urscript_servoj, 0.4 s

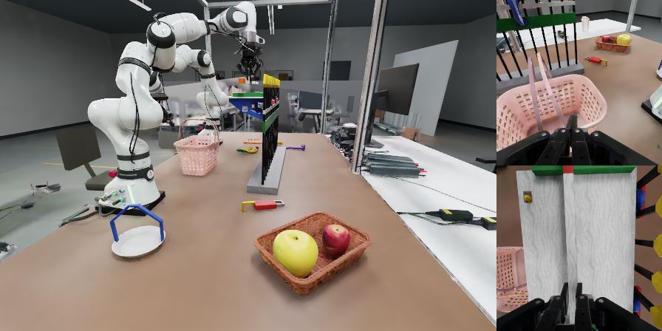R joints -85 -36 110 -59 33 76 -47, 369 6 492, 2 -2 -100, 100 -6 2, 12. L joints -100 19 -17 -115 72 107 -129, -44 -97 267, 78 -37 -50, -43 -90 0, 0. Camera 556 -1301 454, -14 94 -32, 99 14 0
servoj([-1.4808, -0.6285, 1.9239, -1.0285, 0.5840, 1.3286, -0.8211]) # right
rq_move(219) # right
servoj([-1.7434, 0.3264, -0.3031, -2.0023, 1.2626, 1.8606, -2.2485]) # left
rq_move(255) # left

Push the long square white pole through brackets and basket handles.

servoj([-1.3638, -0.6091, 1.8707, -1.2027, 0.5666, 1.4375, -0.8434]) # right
rq_move(254) # right
